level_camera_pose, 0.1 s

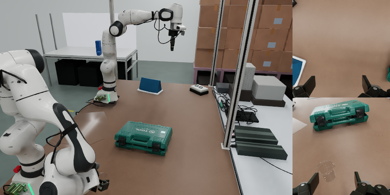R -211 746 739, 34 58 74, 89 6 -46, 72. L 210 334 1711, -4 100 -6, -9 -6 -99, 90. Camera 861, 0 40 91, 100 0 0
R447687435534558574589506454072 L552584678496600494491494401090

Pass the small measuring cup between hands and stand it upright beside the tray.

R444691435532554578591504459072
